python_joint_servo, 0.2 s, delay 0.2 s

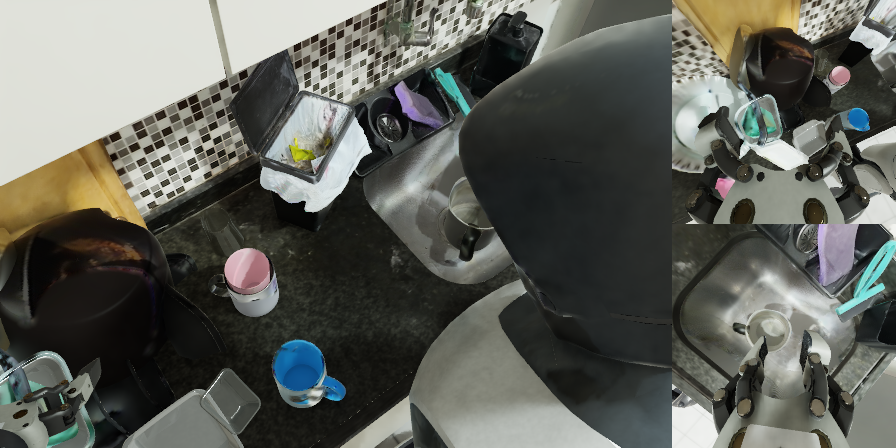R joints -100 -40 126 -116 -18 -41 76, 379 -392 274, 55 40 -74, 66 -74 10, 46. L joints 111 -30 -161 -118 -8 -17 -81, 353 440 495, 75 -31 -59, -39 -92 -1, 121. Camera 22 272 1107, 42 -30 -86, -58 -81 0
right.servo_j([-1.740, -0.703, 2.204, -2.017, -0.322, -0.713, 1.321])
right.gripper.move(0.046)
left.servo_j([1.940, -0.520, -2.815, -2.054, -0.137, -0.301, -1.418])
left.gripper.move(0.121)

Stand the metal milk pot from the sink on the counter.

right.servo_j([-1.325, -0.335, 1.378, -1.991, -0.361, -0.560, 1.428])
right.gripper.move(0.034)
